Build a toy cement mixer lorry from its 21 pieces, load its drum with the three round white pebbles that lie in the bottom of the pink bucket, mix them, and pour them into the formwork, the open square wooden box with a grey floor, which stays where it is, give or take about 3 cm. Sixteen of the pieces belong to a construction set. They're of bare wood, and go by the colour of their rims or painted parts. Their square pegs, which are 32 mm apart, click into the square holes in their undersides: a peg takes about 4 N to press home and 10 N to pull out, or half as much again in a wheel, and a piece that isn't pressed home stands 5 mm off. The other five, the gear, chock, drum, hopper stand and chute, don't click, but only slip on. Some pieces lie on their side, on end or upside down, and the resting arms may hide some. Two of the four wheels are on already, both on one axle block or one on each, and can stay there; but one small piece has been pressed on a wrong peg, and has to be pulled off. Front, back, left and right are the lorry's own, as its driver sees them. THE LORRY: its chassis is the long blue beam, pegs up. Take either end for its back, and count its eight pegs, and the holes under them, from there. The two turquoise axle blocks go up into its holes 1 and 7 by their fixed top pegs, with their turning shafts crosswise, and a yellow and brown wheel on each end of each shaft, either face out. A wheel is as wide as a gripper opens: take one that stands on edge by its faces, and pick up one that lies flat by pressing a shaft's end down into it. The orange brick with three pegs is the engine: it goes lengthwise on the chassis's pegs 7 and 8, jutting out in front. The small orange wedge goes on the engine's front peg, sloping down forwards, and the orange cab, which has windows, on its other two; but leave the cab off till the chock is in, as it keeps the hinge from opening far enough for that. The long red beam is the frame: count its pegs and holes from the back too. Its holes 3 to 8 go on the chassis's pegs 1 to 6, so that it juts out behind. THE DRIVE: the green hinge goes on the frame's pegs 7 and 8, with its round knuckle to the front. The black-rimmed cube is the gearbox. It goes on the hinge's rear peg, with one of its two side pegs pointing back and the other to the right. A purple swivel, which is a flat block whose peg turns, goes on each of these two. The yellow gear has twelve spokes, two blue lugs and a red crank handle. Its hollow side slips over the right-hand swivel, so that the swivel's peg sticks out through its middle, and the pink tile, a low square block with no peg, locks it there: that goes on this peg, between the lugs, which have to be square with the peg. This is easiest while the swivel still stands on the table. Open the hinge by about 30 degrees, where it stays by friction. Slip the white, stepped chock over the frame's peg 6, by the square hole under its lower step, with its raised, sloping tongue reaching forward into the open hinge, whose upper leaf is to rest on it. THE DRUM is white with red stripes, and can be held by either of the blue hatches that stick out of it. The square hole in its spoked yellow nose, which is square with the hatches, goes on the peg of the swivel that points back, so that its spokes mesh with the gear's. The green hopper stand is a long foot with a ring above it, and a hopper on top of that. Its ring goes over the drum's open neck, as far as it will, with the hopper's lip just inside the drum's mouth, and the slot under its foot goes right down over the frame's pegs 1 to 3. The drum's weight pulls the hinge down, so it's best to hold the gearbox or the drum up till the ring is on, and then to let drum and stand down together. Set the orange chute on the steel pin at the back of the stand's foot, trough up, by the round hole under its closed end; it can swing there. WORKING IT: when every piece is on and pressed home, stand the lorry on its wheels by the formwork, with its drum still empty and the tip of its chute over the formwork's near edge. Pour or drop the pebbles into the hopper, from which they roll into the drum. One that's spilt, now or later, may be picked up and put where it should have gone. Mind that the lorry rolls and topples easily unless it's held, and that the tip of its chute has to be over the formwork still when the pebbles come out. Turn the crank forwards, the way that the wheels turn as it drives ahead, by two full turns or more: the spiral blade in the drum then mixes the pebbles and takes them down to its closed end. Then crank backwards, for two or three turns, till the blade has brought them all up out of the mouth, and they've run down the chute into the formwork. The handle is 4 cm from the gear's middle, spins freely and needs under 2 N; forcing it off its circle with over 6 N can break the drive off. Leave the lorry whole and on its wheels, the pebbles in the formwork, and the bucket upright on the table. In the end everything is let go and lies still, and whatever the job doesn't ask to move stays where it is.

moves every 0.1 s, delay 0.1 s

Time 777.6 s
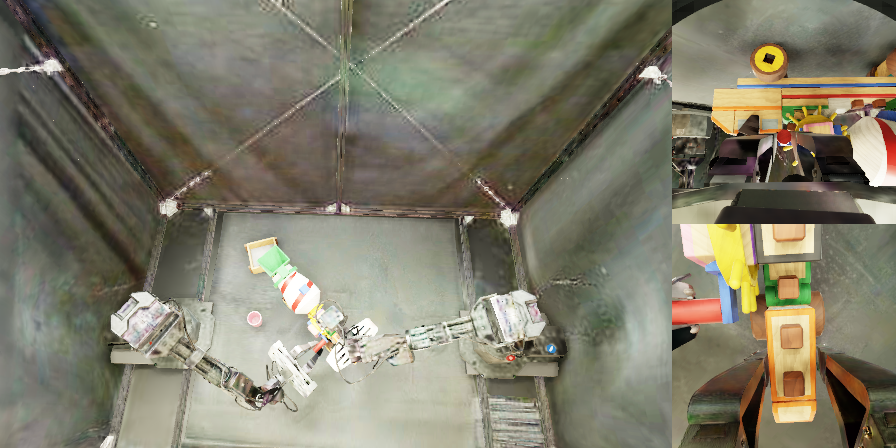C564 R511785298480595524572498569031 L495779295562550561569501428013

L500507500
L499508501
L499506501
L499504501
L500502501
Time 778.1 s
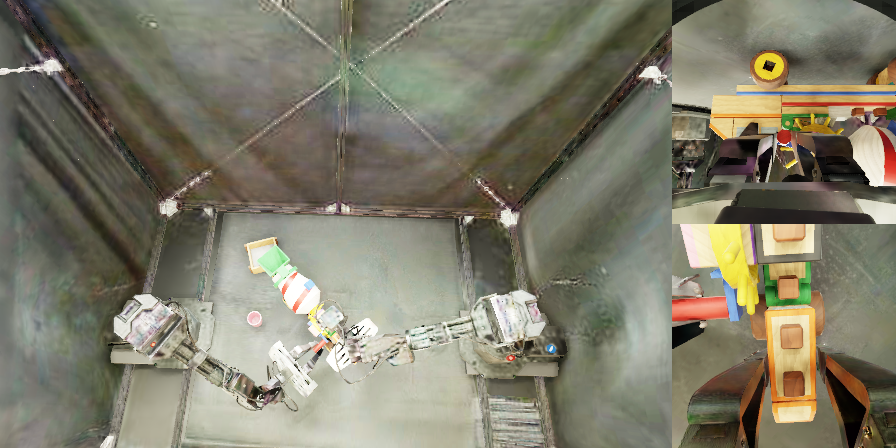C564 R511785298480595524572498569031 L495782295562550560570500428013

hold
hold
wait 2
L501495497500500499490
L502488496
L501480499500499499490
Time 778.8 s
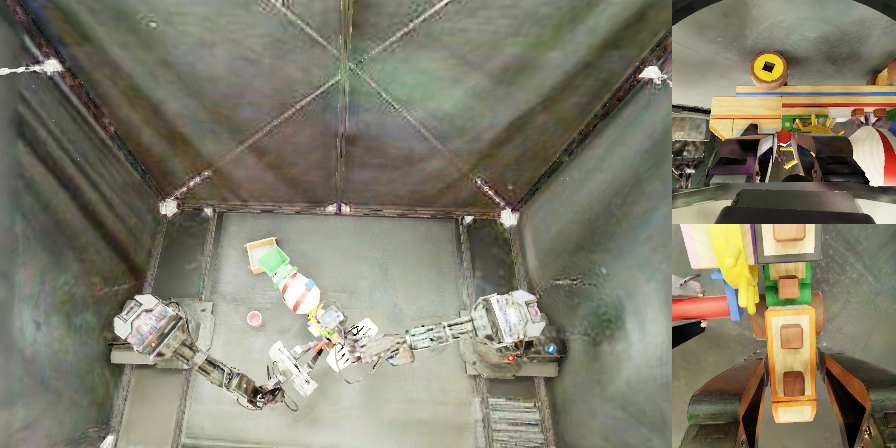C564 R511785298480595524572498569031 L495782295562550561570501428013

L500471503500498499490
L496468509500498498490
L492468513499497498490
L487472518499497498490
L484478522499497499490
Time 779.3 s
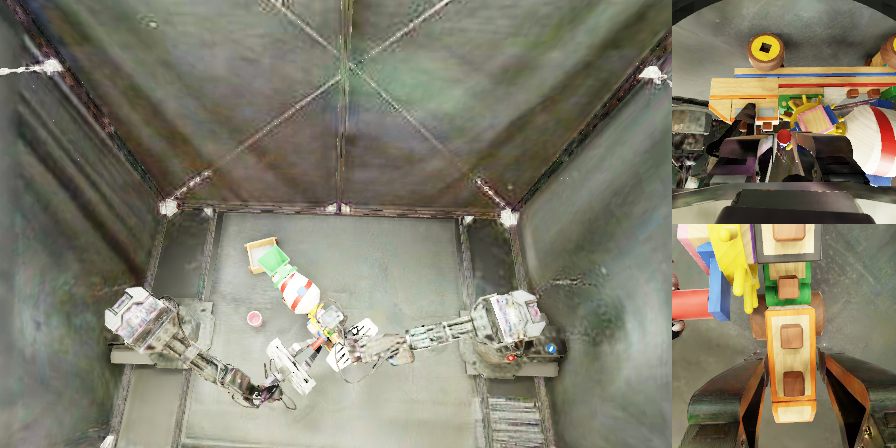C564 R511785298480595524572498569031 L493773297561550561570501428013

L482486525
L481491526
L481498526
L480504525
L482511522500499500490
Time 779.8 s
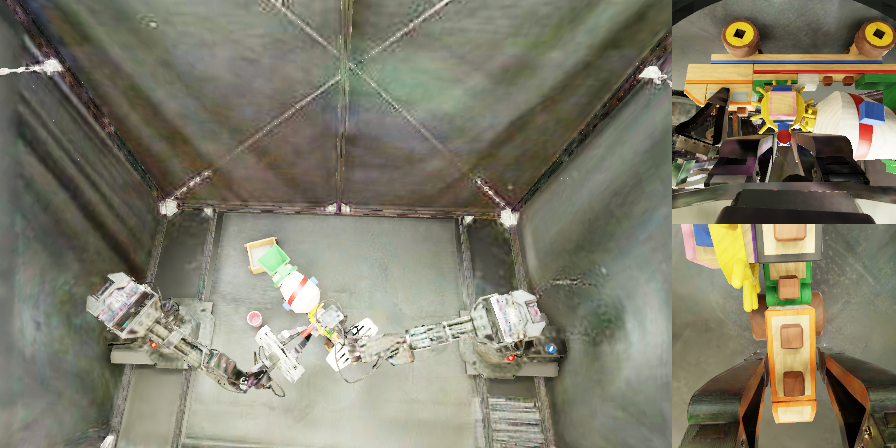C564 R511785299480595524572498569031 L486770304562550560570500428013

L484517519
L489521512
L491526507500500501490
L497527501
L500528496500502501490
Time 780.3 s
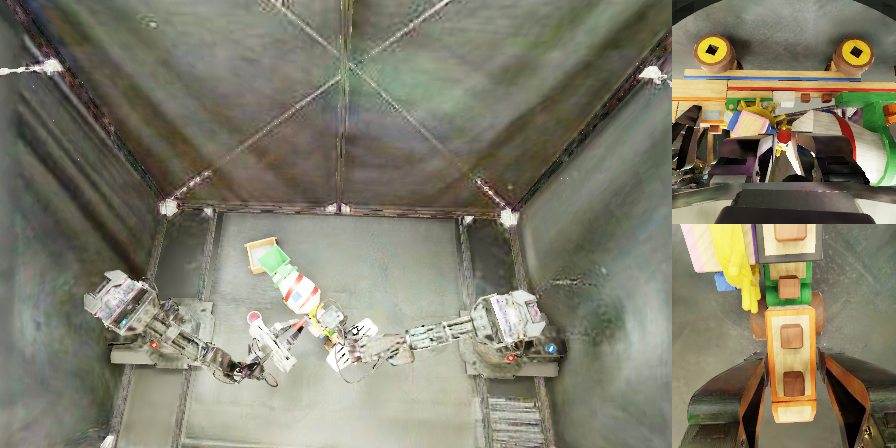C564 R511785298480595524572498569031 L481779309561550561571500429013

L506525490500503501490
L510522486501503500490
L513518481
L515514479
L516507477
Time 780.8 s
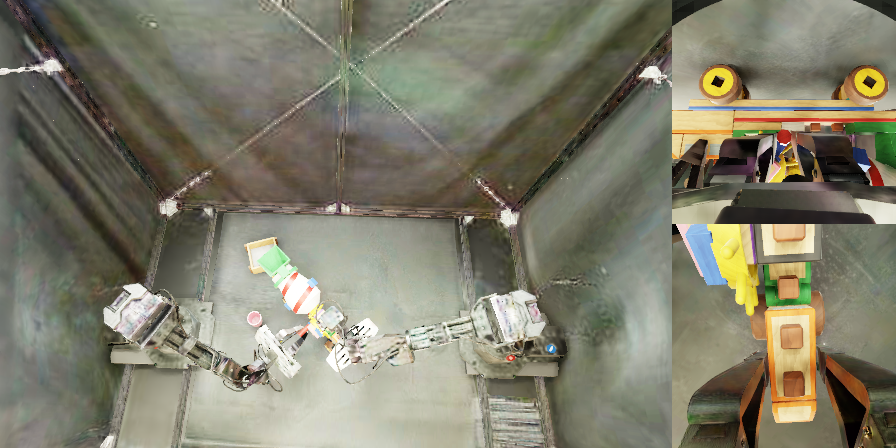C564 R511785298480595524572498569031 L485788306562550561570500428013

L517503475
L518496476
L518491475
L516484479
L514479481500500499490
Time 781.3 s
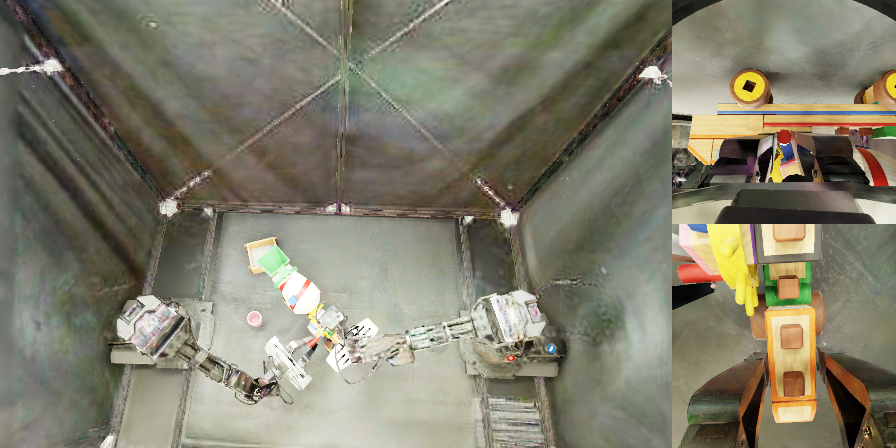C564 R511785298480595524572498569031 L492788299562550561570501428013

L512474487
L509471492500499498490
L504467497
L502463502499498497490
L496464509499498497490
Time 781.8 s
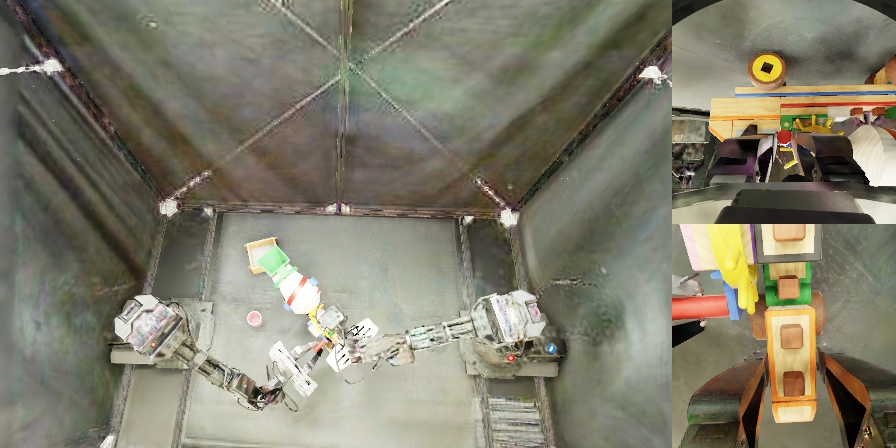C564 R511785298480595524572498569031 L495781295561551561569502428013

L491467515500497498490
L487473520500497499490
L484479523500497499490
L482486526500497499490
L481490527500497499490
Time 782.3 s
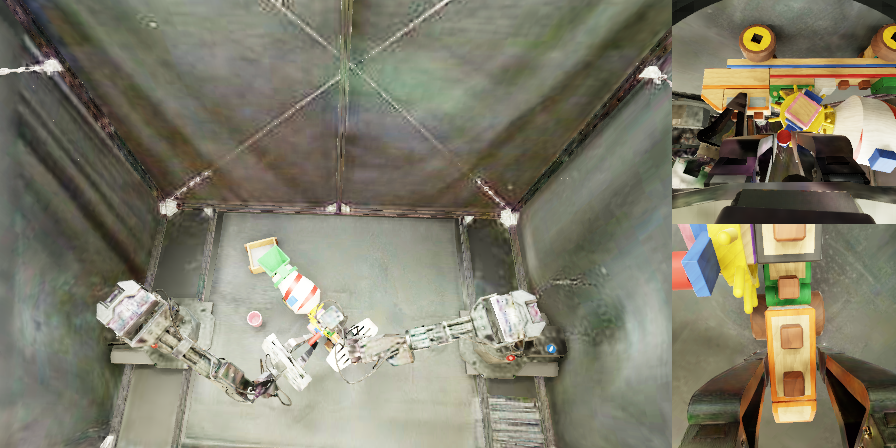C564 R511785298480595524572498569031 L490770300562550560570501428013

L480499526
L481505525
L483512521499499500490
L485517519
L488522514
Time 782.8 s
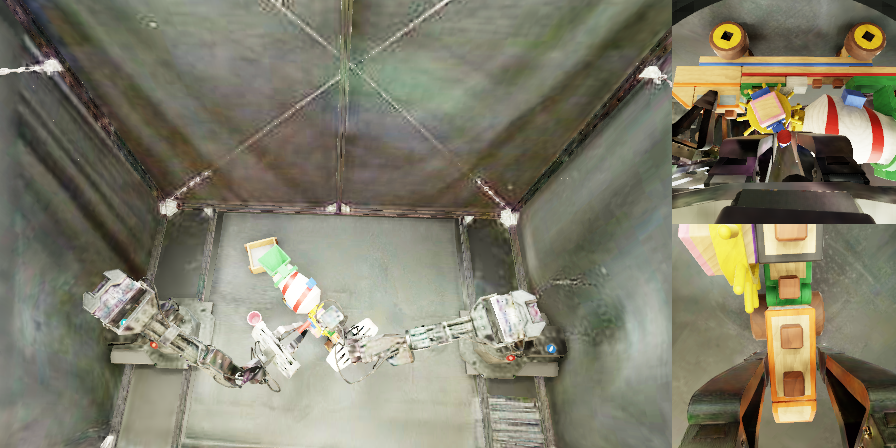C564 R511785298480595524572498569031 L484772307563549560570499428013

L491527508500500502490
L496528501
L501528495500502501490
L506524490
L510522485501503500490
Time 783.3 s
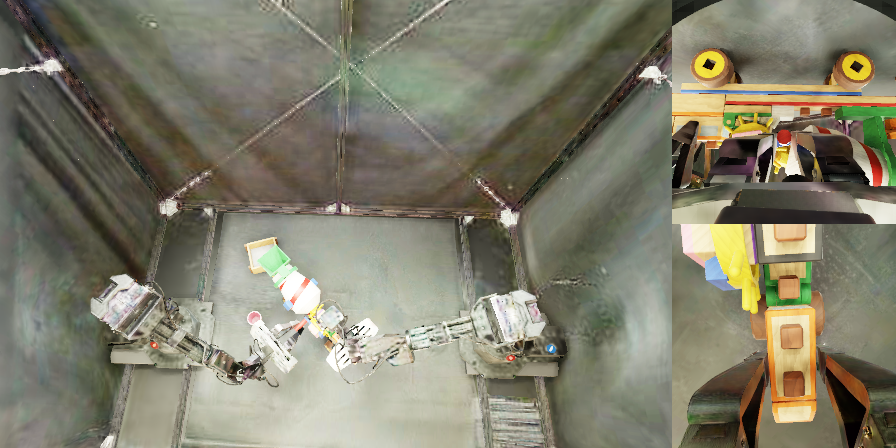C564 R511785298480595524572498569031 L482784309562551560570500429013

L513517481
L515513478
L517507476
L518502475
L518495475
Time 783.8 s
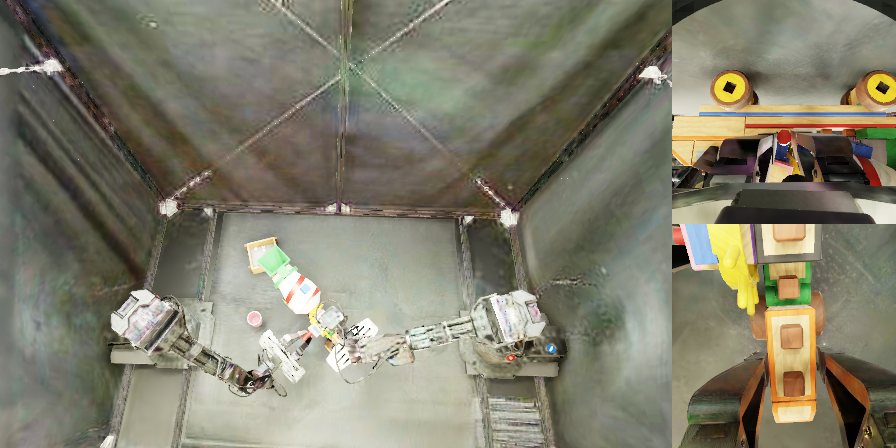C564 R511785298480595524572498569031 L488789302562550560570500429013

L517491476
L515484479501501499490
L515478481
L511473487500500499490
L508470492500499499490
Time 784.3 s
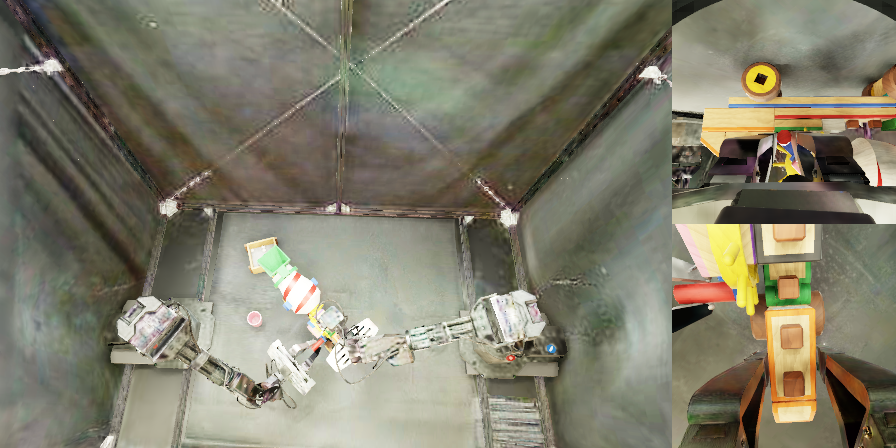C564 R511785298480595524572498569031 L494785296561550561570502428013

L504467498
L501463502499498497490
L496465509499497497490
L491467515499497497490
L487473520499497498490
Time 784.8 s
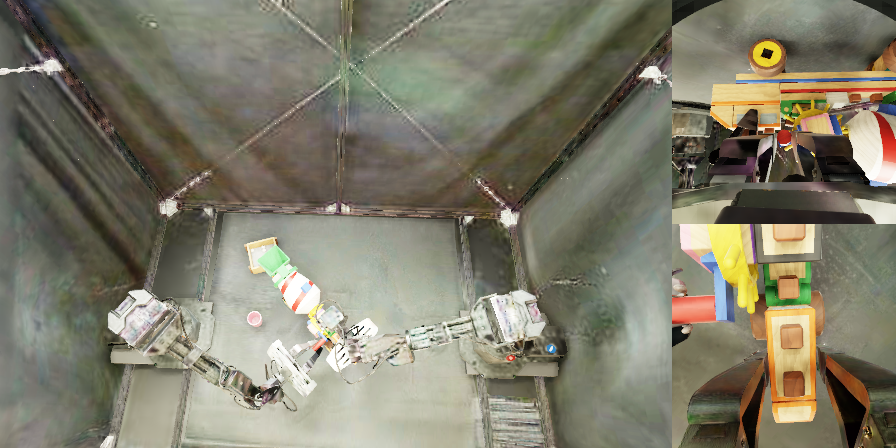C564 R511785298480595524572498569031 L494776296561550561569502428013

L484478523
L482486525
L481491527
L481499526
L482504524
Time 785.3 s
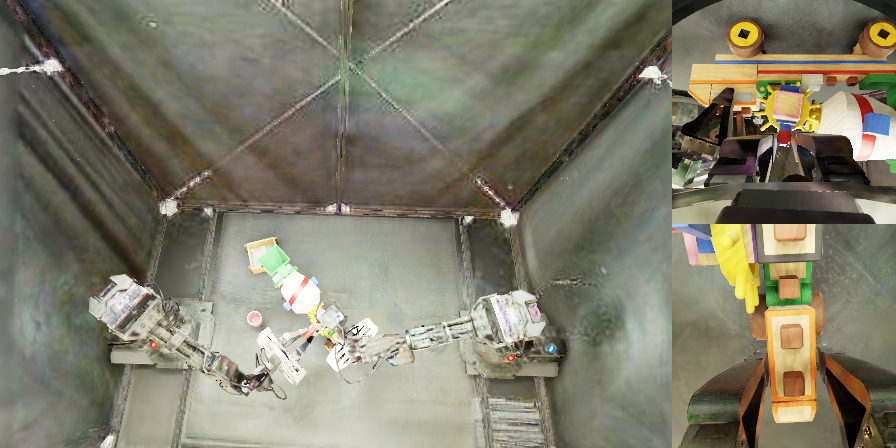C564 R511785298480595524572498569031 L488769302562550560570501428013

L487505518
L490508514
L492509511499499500490
L493509510
L495509508
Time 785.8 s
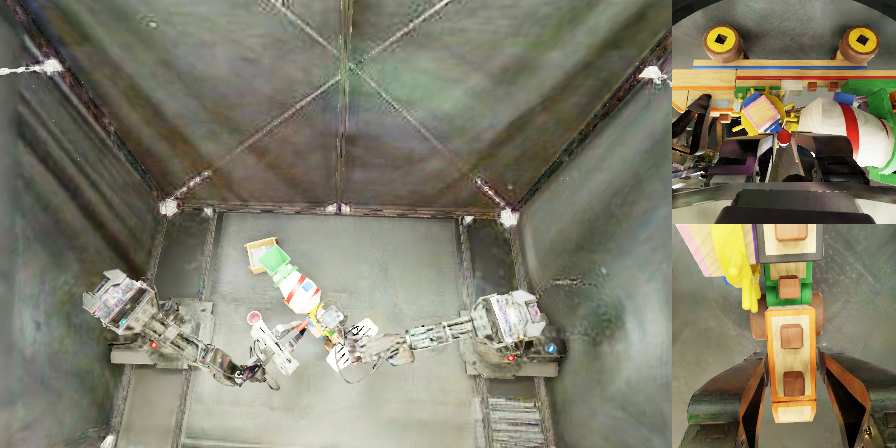C564 R511785298480595524572498569031 L483773308562550561570501429013

L496507506
L497507504501500500490
L497508502
L498508501
L498507500
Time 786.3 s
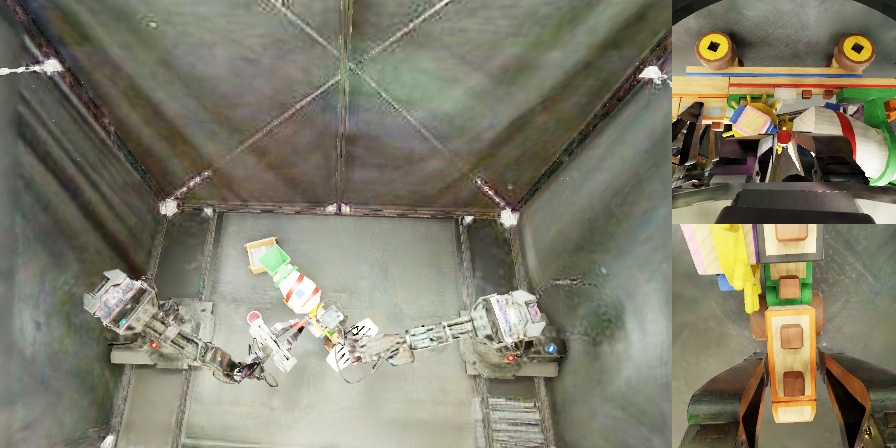C564 R511785298480595524572498569031 L482775309562550561570500429013

L499504500
L499502500
hold
hold
R500499499
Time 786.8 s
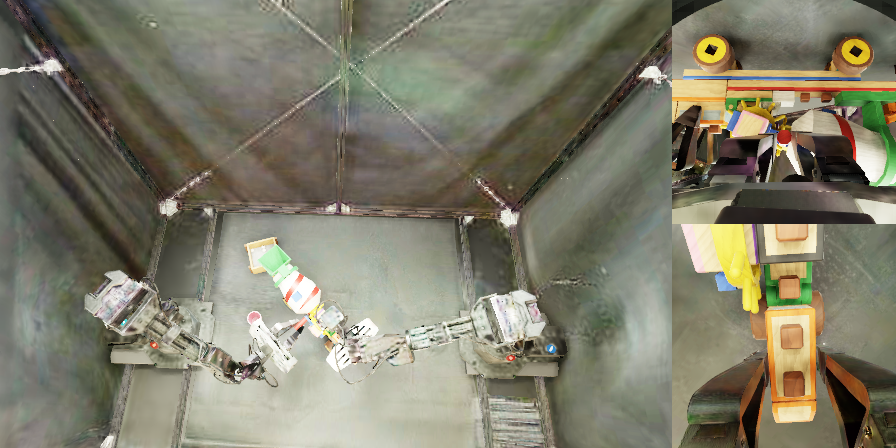C564 R511785298480595524572498569031 L482776309562550561570500429013

R502498499
R501498498500500500521 L500501499500501500520
R501498499500500500521 L500500499500501500520
R501498499500499500518 L500500499500501500516
R500497502501500500505
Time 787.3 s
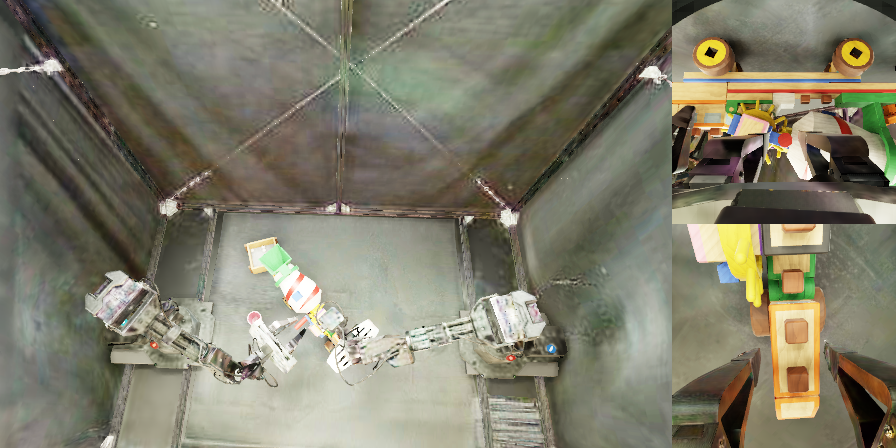C564 R512786297481595523572498570049 L482777309562550561570501428031

R500497503
R500497504
R498496502
R499497502
R499497502
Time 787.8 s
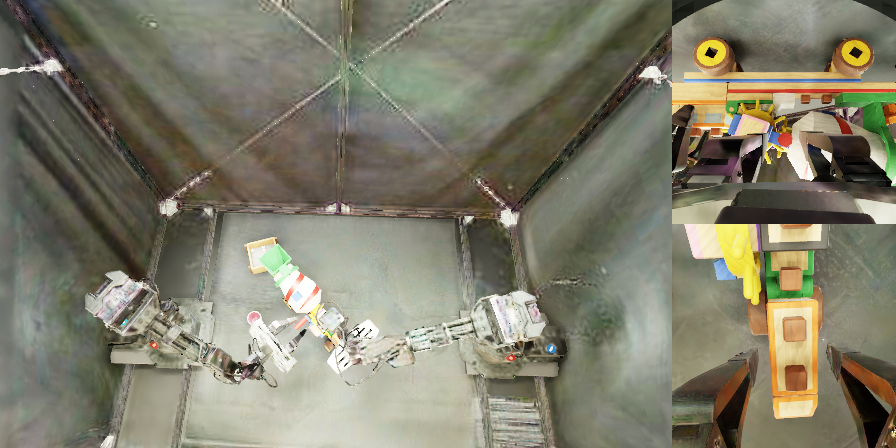C564 R512786297482595524572496570050 L482777309562550561570501428031

R499497501
R499497501
R501487498 L494494495
R502476495499500501500 L488490491
R503468492 L485486486
R504464490499499503500 L484486486
R504467489 L485488487
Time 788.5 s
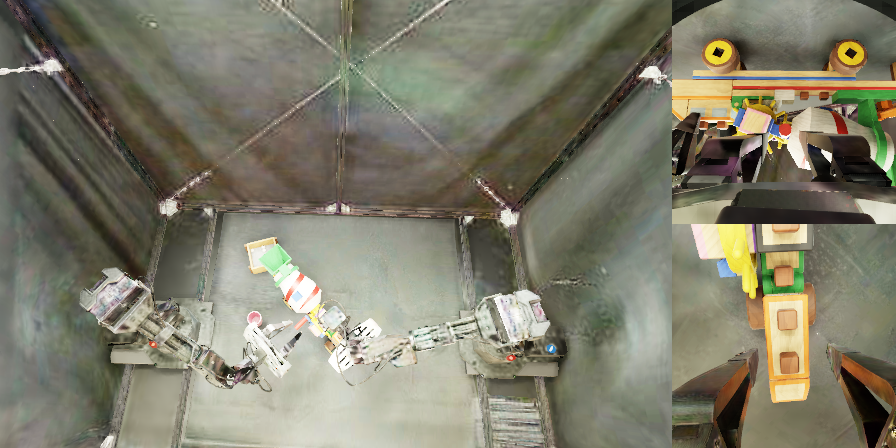C564 R513780297482595524572496569050 L478773305563550560569500428031

R503470490 L488489489
R502475492 L491491491
R501481494 L495493495
R500484495 L497493495
R500484495 L497493494
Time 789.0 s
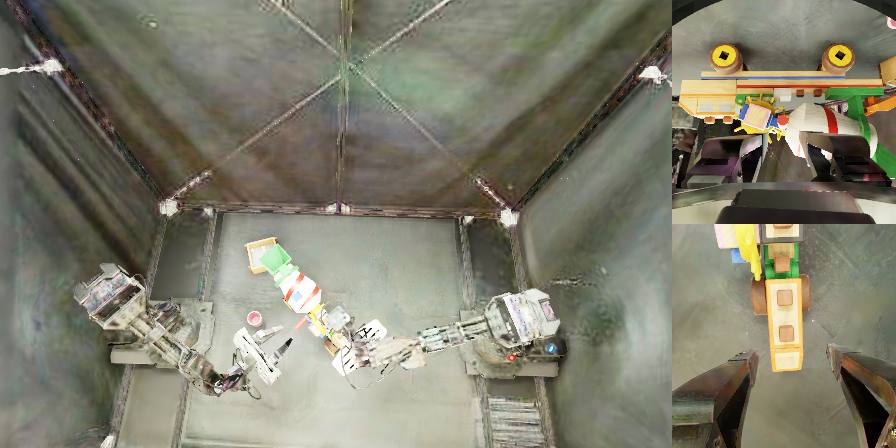C564 R515771295482595524572496569050 L473770301562550561570501428031

R501485494 L497493494
R500485494 L497493494
R500485494 L498493495
R500485494 L498493494
R500486495 L498494495
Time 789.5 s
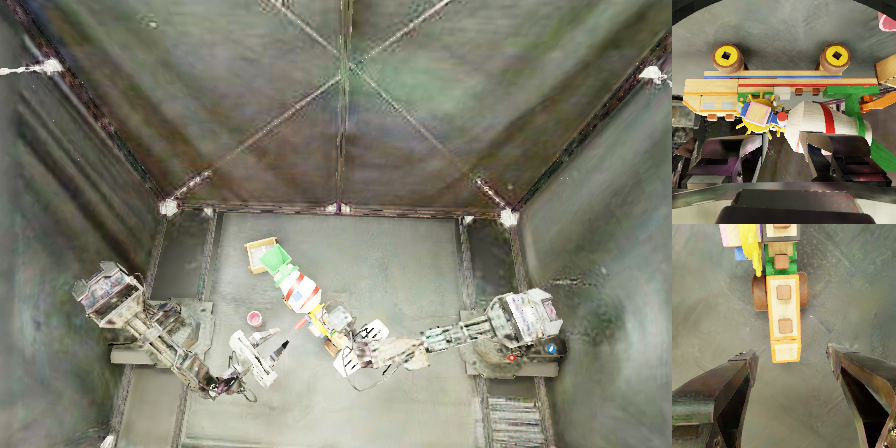C564 R516768294482595524572496569050 L471769300562550561570501428031

R500490496 L500495496
R499492496 L501496497
R499493496 L502497498
R499493496 L502497498
R499493497 L502497498
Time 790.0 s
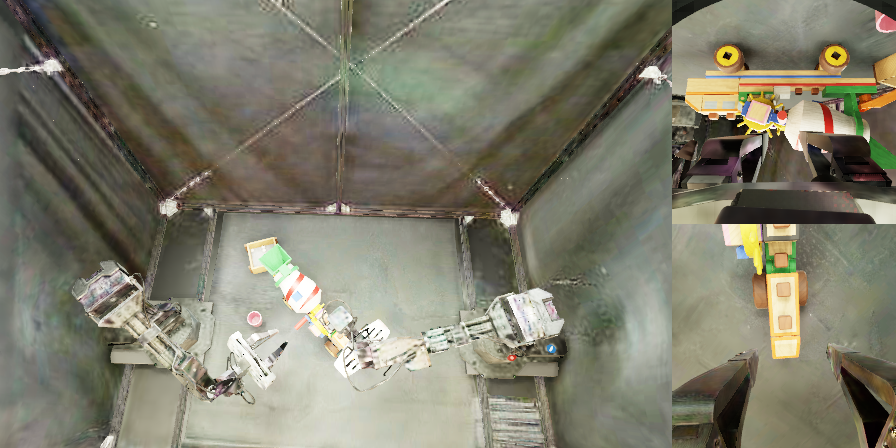C564 R516766293482595524572496569050 L470768299562550561570501428031

R499496498 L502497498
R499498498 L501498499
hold
hold
hold
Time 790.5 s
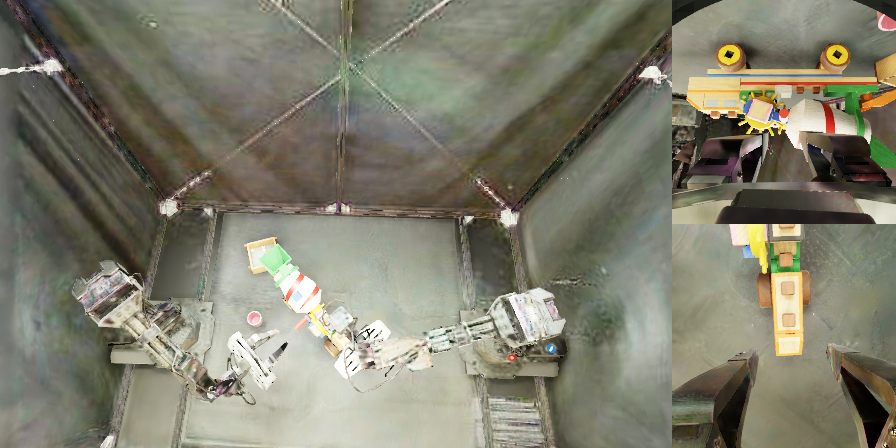C564 R516765293480595524572497570050 L471767298562550561570501428031

hold
hold
hold
hold
hold
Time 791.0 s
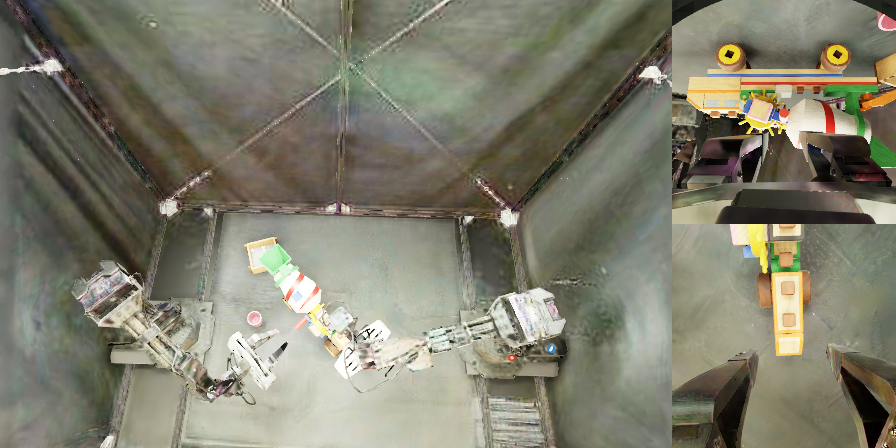C564 R516765293480595524572497570050 L471767298562550561570501428031

hold
hold
hold
hold
hold
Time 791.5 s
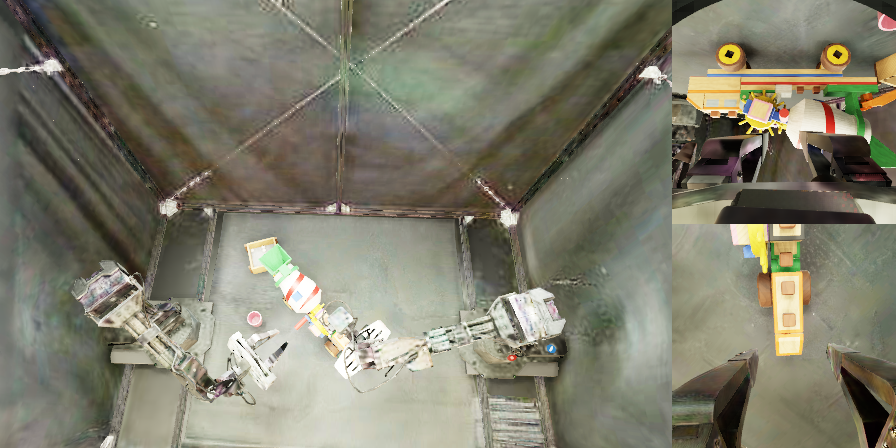C564 R516765293480595524572497570050 L471767298562550561570500428031

done
